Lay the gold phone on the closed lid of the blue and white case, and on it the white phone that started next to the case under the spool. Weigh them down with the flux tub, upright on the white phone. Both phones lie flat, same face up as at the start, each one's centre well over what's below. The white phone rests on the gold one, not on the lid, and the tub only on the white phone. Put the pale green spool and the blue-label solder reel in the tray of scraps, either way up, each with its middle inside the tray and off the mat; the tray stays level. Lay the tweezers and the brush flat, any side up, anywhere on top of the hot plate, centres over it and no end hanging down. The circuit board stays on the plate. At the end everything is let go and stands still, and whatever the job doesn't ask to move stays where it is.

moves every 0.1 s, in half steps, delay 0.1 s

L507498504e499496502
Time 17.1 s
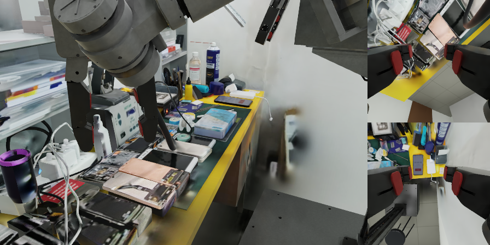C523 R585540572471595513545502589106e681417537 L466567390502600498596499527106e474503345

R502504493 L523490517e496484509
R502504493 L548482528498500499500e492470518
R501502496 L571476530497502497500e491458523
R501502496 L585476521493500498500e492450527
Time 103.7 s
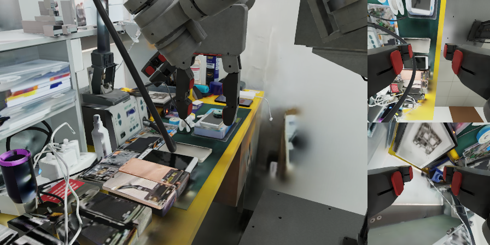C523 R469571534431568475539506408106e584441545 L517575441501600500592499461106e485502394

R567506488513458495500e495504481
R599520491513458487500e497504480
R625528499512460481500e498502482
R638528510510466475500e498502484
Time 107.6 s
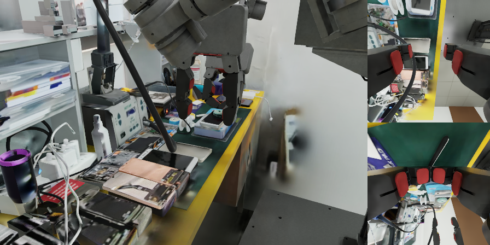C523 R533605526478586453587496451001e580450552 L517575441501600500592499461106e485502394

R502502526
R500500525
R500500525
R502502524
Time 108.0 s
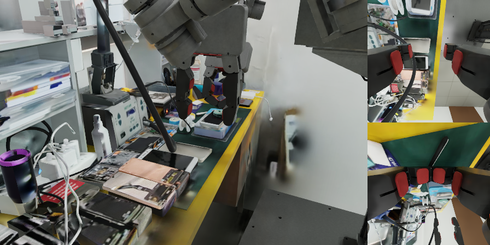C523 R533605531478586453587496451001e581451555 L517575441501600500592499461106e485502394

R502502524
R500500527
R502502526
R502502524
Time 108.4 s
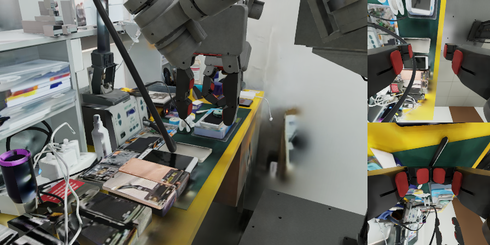C523 R533605537478586454587496451001e581452557 L517575441501600500592499461106e485502394

R501484514
R501470504
R500460500
R500454500
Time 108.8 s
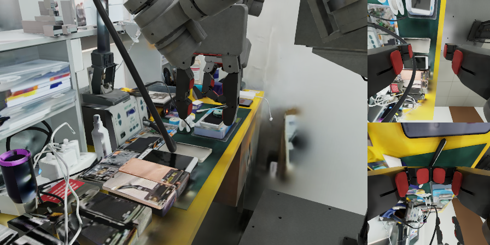C523 R534602540477586454587497451001e583451558 L517575441501600500592499461106e485502394

R498466500500500500540
R500478498500500500540
R502484500500500500540
R500486500500500500540
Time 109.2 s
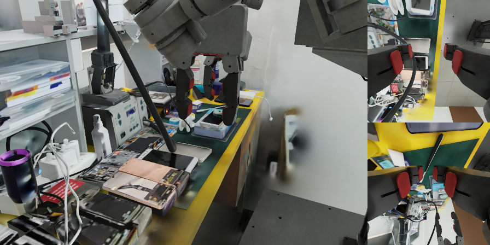C523 R534595540477586454587497451043e585446556 L517575441501600500592499461106e485502394

R500492500500500500540
R500498500500500500532
R500500500500500500522
R500500500500500500507
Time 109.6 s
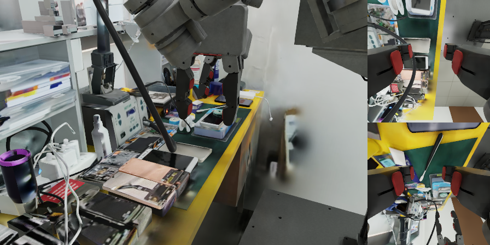C523 R534593540477586454587497451102e585445556 L517575441501600500592499461106e485502394

hold
hold
R488498495499504502500e502498501
R465496482496514509500e506492499
R446492472495524514500e509484496
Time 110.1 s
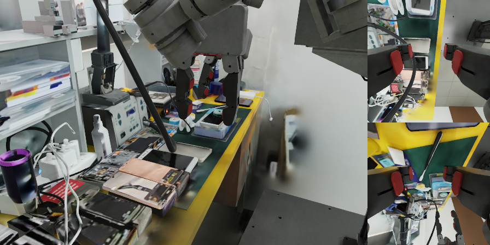C523 R532593539475585454586497449106e586444556 L517575441501600500592499461106e485502394

R446494474497532511500e513478495
R466500479498536507500e515476494
R490506486498530500500e513480495
R502506493500518498500e508488498
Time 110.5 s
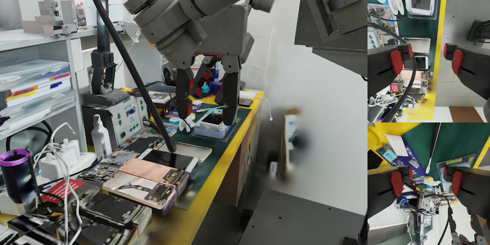C523 R524593533460582459573501431106e588440555 L517575441501600500592499461106e485502394

R503502497500508500500e504494499
hold
hold
hold
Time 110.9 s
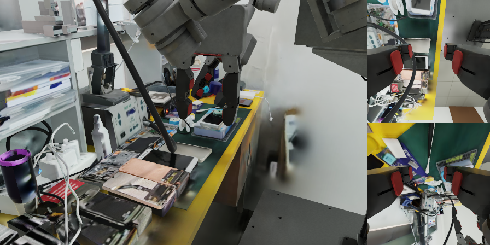C523 R524593532458582461568501427106e589439554 L517575441501600500592499461106e485502394

hold
R500502502500500500460
R500504502500500500460
R500504500500500500460
R500506500500500500466
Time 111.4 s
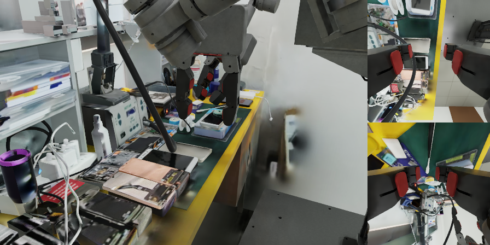C523 R524593532458582461568501427035e589439555 L517575441501600500592499461106e485502394

R499506502500500500513
R500506502
R500504500
R500504500500500500505
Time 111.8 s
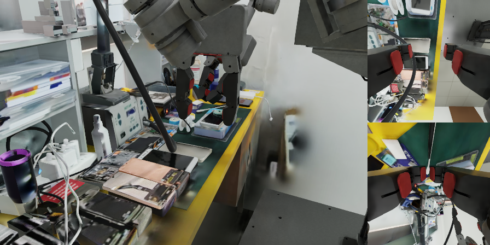C523 R524594532458582461568501427015e588440555 L517575441501600500592499461106e485502394

R500506502500500500514
R500506502
R500504500
R500504500500500500508
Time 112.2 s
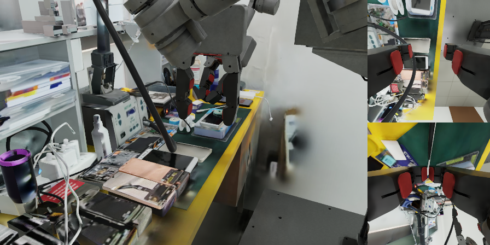C523 R524595533458582461568501427021e588441555 L517575441501600500592499461106e485502394

R500506500500500500508
R500506500
R500504502
R500504502500500500513
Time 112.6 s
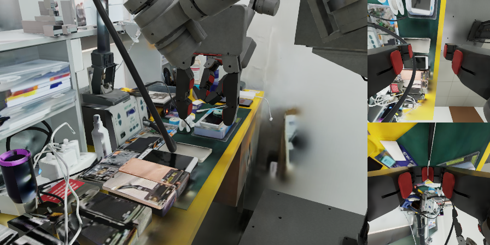C523 R524596532458582461568501427020e587442556 L517575441501600500592499461106e485502394

R500506502
R500506500
R500504500
R500504500500500500512
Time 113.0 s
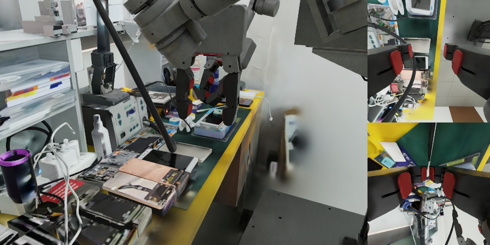C523 R524597533458582461568501427023e587443556 L517575441501600500592499461106e485502394

R500506502
R500506502
R500504500500500500508
R500504500500500500509
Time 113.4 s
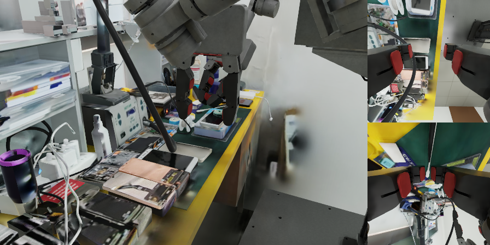C523 R524598533458582461568501427028e586443556 L517575441501600500592499461106e485502394

R500506502
R500506502
R500504502500500500510
R500506502
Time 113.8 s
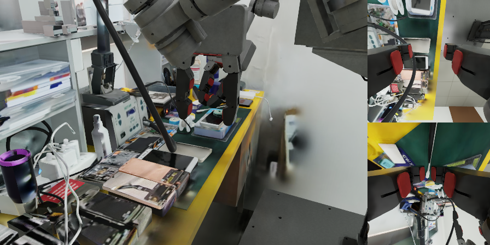C523 R524599533458582461568501427029e586444557 L517575441501600500592499461106e485502394

R498506500
R500504500
R500504500502500500510
R500506502
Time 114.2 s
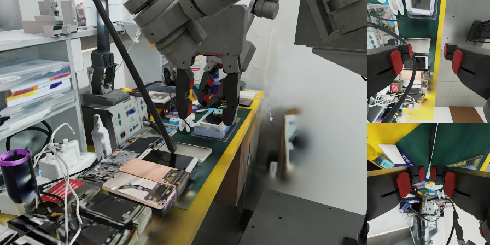C523 R524600533457582461568501427029e585445557 L517575441501600500592499461106e485502394

R500506502
R500504500500500500510
hold
R500504502
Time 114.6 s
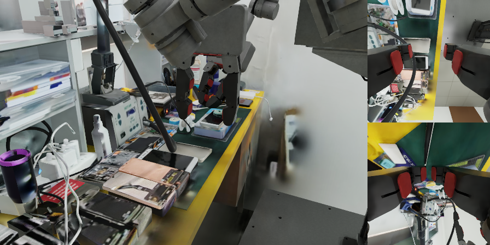C523 R523600533457582461568501427024e585445557 L517575441501600500592499461106e485502394

R500500500
R500500500
R500500502
R502498501
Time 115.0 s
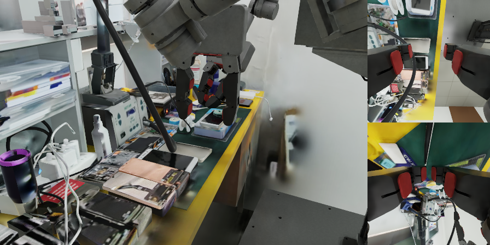C523 R523600533457582462568501427024e585445557 L517575441501600500592499461106e485502394

R502498501
R502496501
hold
hold
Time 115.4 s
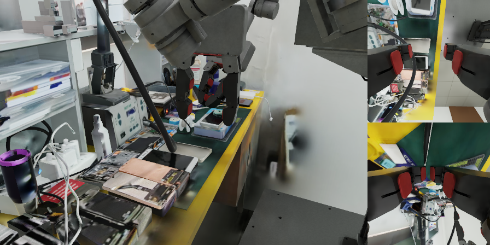C523 R523600533457582462568501426025e585445557 L517575441501600500592499461106e485502394

hold
hold
hold
hold
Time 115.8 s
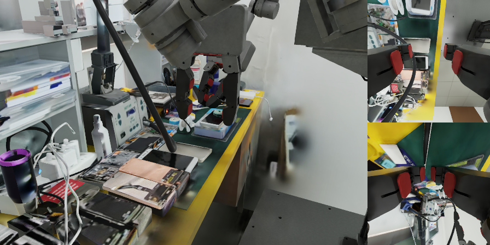C523 R524600533457582462568501426022e586444557 L517575441501600500592499461106e485502394

R500500500500500500508
R500500500500500500510
hold
hold
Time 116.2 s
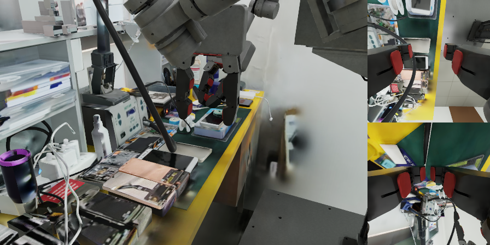C523 R524600534457582462568501426017e586444557 L517575441501600500592499461106e485502394

R500502500500500500507
hold
hold
R500500500500500500509
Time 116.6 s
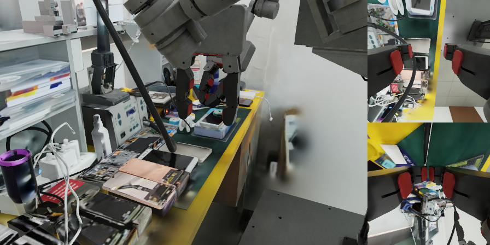C523 R524600534457582462568501426021e586444557 L517575441501600500592499461106e485502394

R500500500500500500509
hold
R500500500500500500505
R500500500500500500508
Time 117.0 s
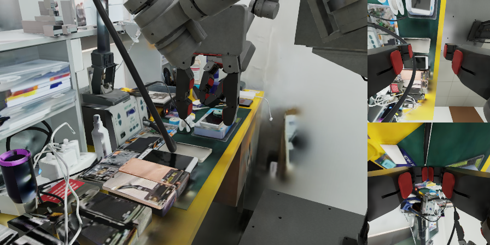C523 R524600534457582462568501426020e586444557 L517575441501600500592499461106e485502394

hold
hold
R500500500500500500509
R500500500500500500508
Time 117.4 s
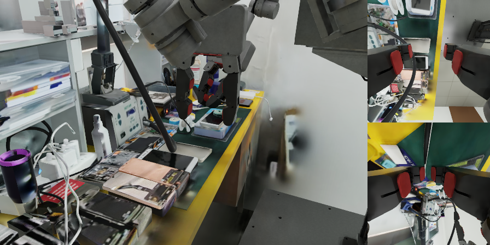C523 R524600534457582462568501426029e586444557 L517575441501600500592499461106e485502394

hold
R500500500500500500505
R500500500500500500514
hold
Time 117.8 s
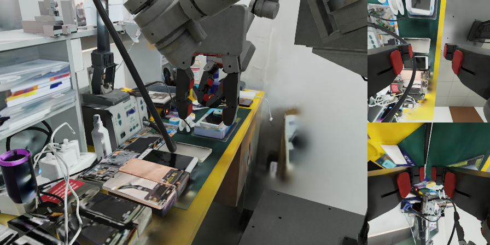C523 R524600534457582462568501426029e586444557 L517575441501600500592499461106e485502394

hold
R500500500500500500508
R500500500500500500510
R500492500
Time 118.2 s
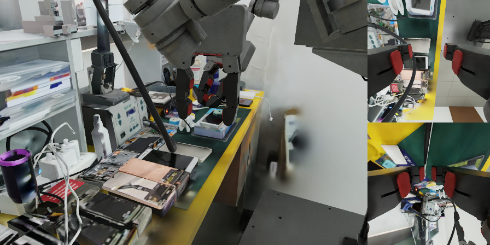C523 R523600534457582462568501426027e586444557 L517575441501600500592499461106e485502394

R500486500
R497478503498500500508
R495472503
R495478505500500500540
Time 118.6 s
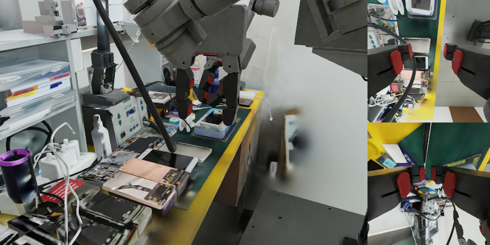C523 R524597534458582461568501427022e587442556 L517575441501600500592499461106e485502394

R494484508500500500540
R497490505500500500540
R500494500500500500540
R500498500500500500520
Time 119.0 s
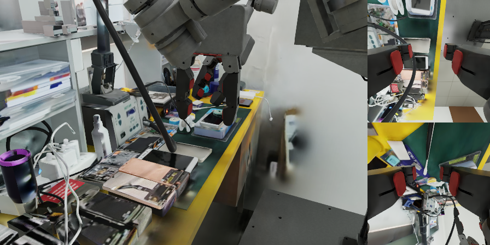C523 R523594535457582462568501427092e588440556 L517575441501600500592499461106e485502394

R500500500500500500509
hold
hold
hold
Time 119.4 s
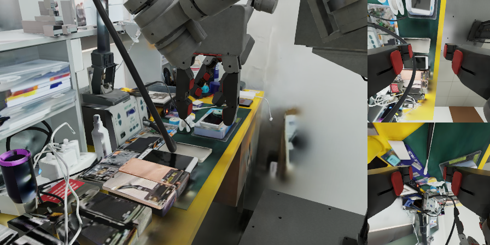C523 R523594535457582462568501427106e588441556 L517575441501600500592499461106e485502394

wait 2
R499500496495500503500e497512511
R495502495486504512500e490536533
R488502503482508519500e487554546
R489500513488508517500e489548538
R494500510496504509500e496522517
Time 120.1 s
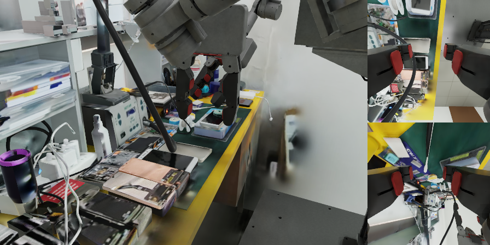C523 R522594535449574456566500425106e587447561 L517575441501600500592499461106e485502394

hold
hold
hold
hold
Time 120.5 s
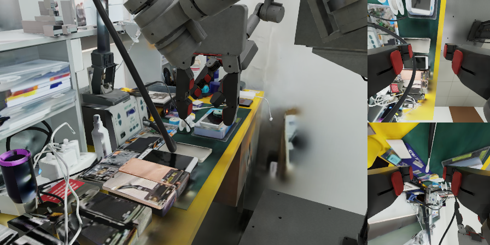C523 R521594536447572456565501424106e586449563 L517575441501600500592499461106e485502394

R498502500500500498460
R498502500500500498460
R498502499500500500460
R498502500500500500467
R498504500500500500513
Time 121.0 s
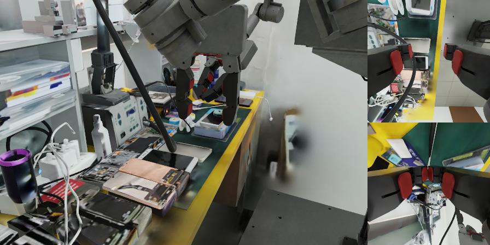C523 R521594536447572456565501424020e586449563 L517575441501600500592499461106e485502394

R498506500
R500506500
hold
R500502500500500498513
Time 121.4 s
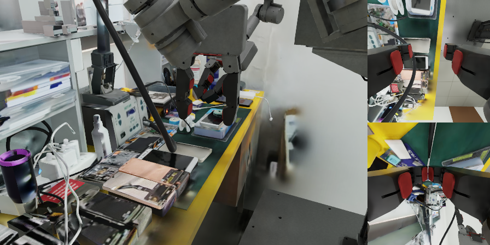C523 R521595535447572455565501424019e586450564 L517575441501600500592499461106e485502394

R500504500
R500506500
R500504500
R500504500500500500511
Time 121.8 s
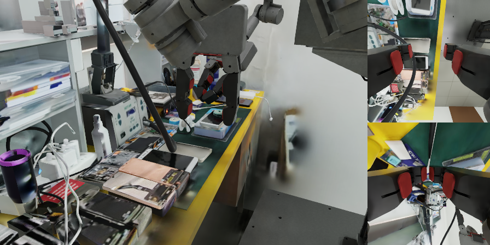C523 R521595536447572455565500424022e585451564 L517575441501600500592499461106e485502394

R500504500
R500506500
R498506500500500500505
R500504500500500500512
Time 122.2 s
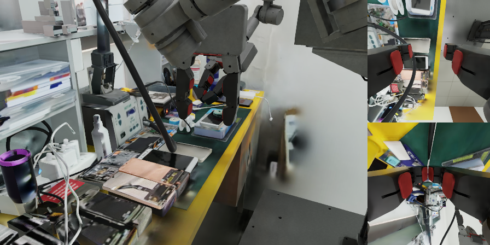C523 R521596535447572455565501424020e585451564 L517575441501600500592499461106e485502394

R500504500
R500504500
R500504500
R500506500500500498511
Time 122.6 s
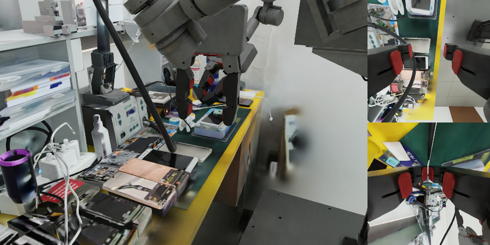C523 R521597535447572455565501424020e585452564 L517575441501600500592499461106e485502394

R500506500
R500506500
R500506500
R500502500500500500510
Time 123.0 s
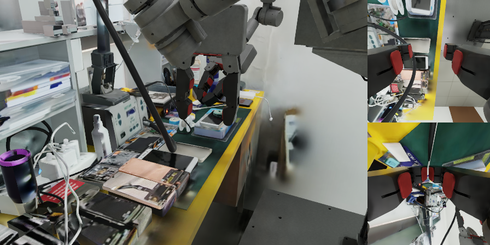C523 R521598535447572455565500424021e584453564 L517575441501600500592499461106e485502394

R500502500
R500506500
R500506500500500500507
R500506500500500500510
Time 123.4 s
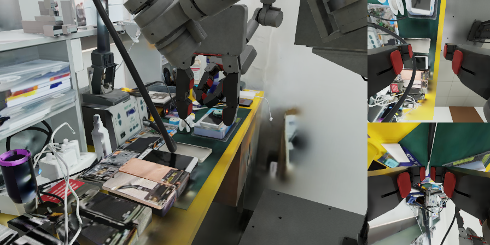C523 R521599535447572455565500424027e584453564 L517575441501600500592499461106e485502394

R500506500
R500504500
R498504500500500500509
R498504500500500500510
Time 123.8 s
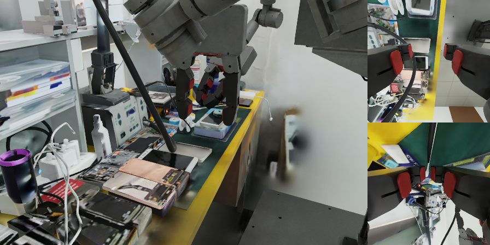C523 R521600535447572455565501424027e584454565 L517575441501600500592499461106e485502394

hold
R500504500
R500504500500500500509
hold
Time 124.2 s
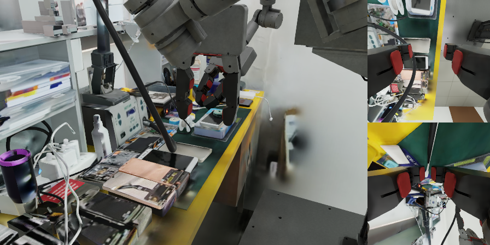C523 R521601535447572455565501424029e583455565 L517575441501600500592499461106e485502394

R500504500
R500504500
R500504500500500500511
hold
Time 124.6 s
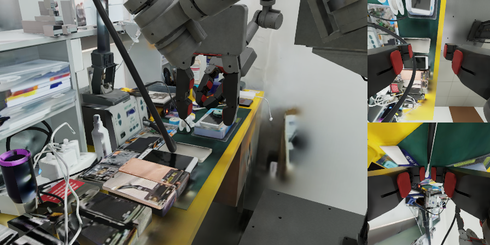C523 R521601535447572455565501424028e583456565 L517575441501600500592499461106e485502394

R500504500
hold
R500504500
R500504500500500500507
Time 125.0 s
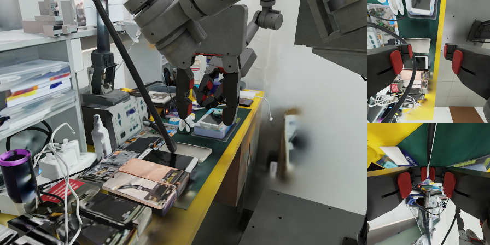C523 R521602535447572455565501424021e583456565 L517575441501600500592499461106e485502394

R500504502
R500504500
R502506500
R500506502
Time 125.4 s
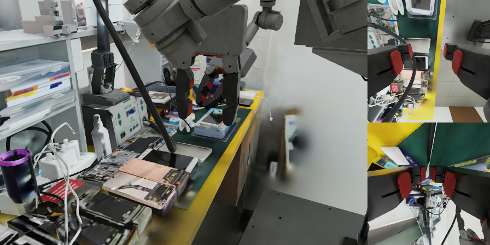C523 R520602535446571455565501424025e583457566 L517575441501600500592499461106e485502394

R502506500
R502504500
R500500500500500500500
R500500500500500500500
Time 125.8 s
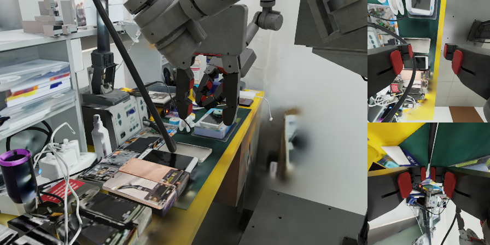C523 R520601536446571455565501424026e583457566 L517575441501600500592499461106e485502394

R502508500
R502504500
hold
R500502500500500498492
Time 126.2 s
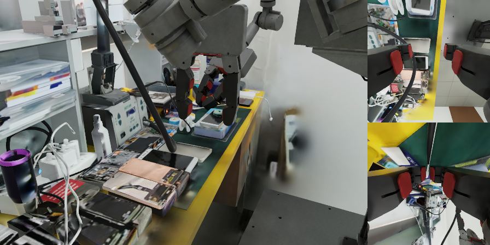C523 R520602536446571455565501424024e583457566 L517575441501600500592499461106e485502394

R500504500500500498492
R500504500
R498504499500500500491
R500508498500500500489
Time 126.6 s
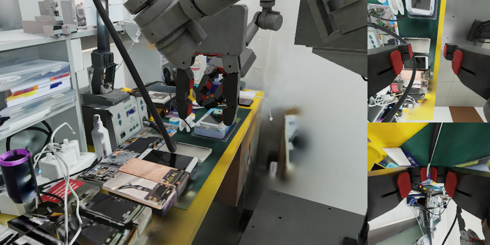C523 R520602537446572456565501424011e583457566 L517575441501600500592499461106e485502394

R500500500500500500504
R500500500
R499504496500500500505
hold
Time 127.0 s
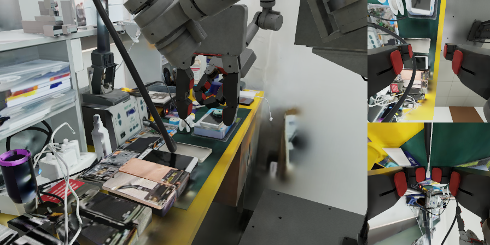C523 R520602537445571456565502424003e583457566 L517575441501600500592499461106e485502394

hold
hold
hold
hold
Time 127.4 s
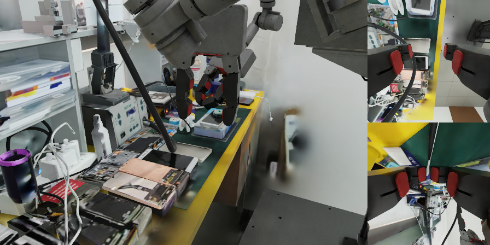C523 R519602536445571456564502423003e583457566 L517575441501600500592499461106e485502394

hold
hold
hold
hold
